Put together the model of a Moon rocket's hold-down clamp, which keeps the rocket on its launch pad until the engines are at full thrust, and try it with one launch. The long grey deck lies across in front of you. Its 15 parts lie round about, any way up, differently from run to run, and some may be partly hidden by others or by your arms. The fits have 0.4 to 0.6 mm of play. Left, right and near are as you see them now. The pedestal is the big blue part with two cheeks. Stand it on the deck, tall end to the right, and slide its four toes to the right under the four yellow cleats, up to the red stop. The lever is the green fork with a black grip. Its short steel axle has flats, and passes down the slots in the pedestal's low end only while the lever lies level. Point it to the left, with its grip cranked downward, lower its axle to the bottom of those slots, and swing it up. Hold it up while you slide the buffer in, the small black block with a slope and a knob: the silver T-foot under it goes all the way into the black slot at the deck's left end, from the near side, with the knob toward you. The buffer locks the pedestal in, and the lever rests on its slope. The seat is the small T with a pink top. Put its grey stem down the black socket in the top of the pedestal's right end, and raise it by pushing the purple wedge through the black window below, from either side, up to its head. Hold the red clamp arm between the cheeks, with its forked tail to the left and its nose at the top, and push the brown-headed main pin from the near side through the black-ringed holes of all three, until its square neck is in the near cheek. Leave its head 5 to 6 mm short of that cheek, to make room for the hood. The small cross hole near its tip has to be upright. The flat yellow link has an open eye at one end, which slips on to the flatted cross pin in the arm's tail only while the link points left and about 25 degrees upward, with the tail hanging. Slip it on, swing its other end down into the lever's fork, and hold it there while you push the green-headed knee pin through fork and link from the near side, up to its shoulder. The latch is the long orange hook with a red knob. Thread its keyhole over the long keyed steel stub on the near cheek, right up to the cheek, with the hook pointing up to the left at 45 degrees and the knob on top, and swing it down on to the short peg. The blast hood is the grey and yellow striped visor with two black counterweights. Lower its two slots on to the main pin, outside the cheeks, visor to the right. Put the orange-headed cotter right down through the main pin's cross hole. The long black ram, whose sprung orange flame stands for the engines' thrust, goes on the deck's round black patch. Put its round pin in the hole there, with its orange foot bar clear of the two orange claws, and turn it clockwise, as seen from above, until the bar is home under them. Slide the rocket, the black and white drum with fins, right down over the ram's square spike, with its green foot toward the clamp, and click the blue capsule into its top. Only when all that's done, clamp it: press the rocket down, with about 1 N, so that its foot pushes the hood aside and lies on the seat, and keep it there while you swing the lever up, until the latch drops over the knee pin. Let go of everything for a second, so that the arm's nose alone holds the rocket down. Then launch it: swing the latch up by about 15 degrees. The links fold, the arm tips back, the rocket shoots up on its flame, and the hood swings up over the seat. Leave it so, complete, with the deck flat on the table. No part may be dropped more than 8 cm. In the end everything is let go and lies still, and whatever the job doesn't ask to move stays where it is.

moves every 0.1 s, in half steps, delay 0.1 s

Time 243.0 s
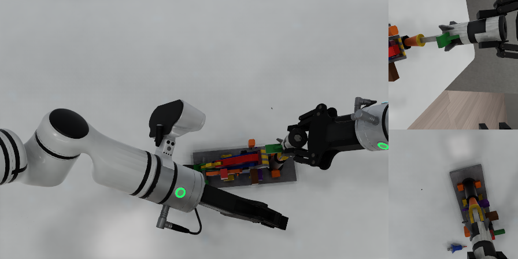C576 R538682292451587509484501401029e622589260 L533680261583550477548413487019e433599262

R500512500
R500506500
hold
hold
hold
R500508500 L479506507509496508513
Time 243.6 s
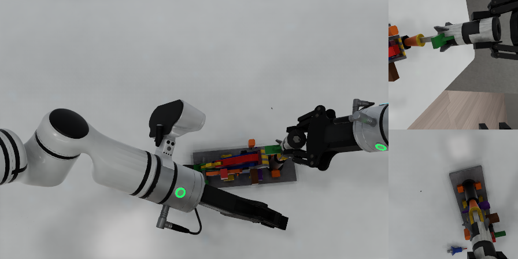C576 R538684292451587508484500401029e622591260 L533680261583550477548413487019e432598261

R500514500 L457510515518492513513
R500524500 L432520529527486523509
R500530500 L419530537534484528500
R500534498 L414538542537482533500
R500534500 L415544545537480533500
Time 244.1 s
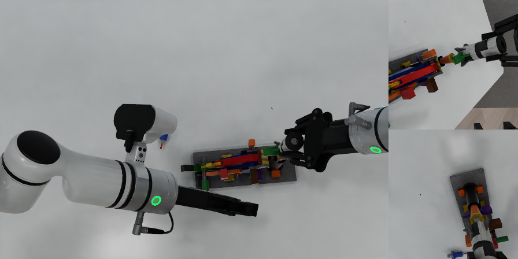C576 R538689292451587509484501401029e621593261 L519686268574567497564428474031e425591257

R500526500 L421550546537480533500
R500520500 L425554548537480533500
R500510500500502500514 L430558553537482533500
R500504500500502500512 L434562556537482533500
R500500500500500500510 L439566547537482533500
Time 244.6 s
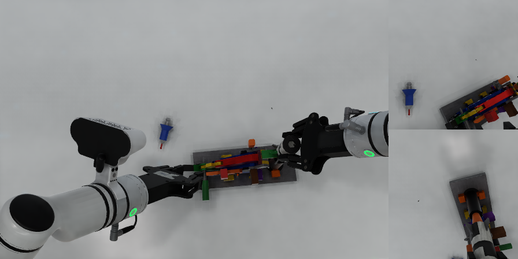C576 R539694292451587509483500401033e621597261 L498700283548580535587463467031e420597251

L445572535535480530500
R511484498 L457574529530482527500
R519468495 L462574530526484525500
R543466499 L480556525519488517500e531588471
R563472500 L487546516512492512500e527566472
